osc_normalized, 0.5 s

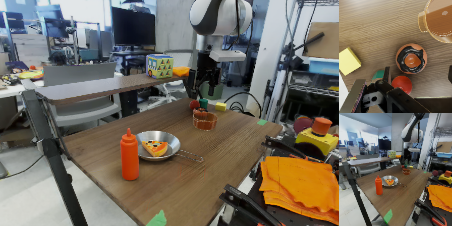R 629 -192 78, -1 0 -100, 20 98 0, 83. Camera 262 423 293, 61 -70 -38, -74 -67 6

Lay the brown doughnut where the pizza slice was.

[0.010, -0.007, -0.297, 0.000, 0.000, 0.000, -0.87]
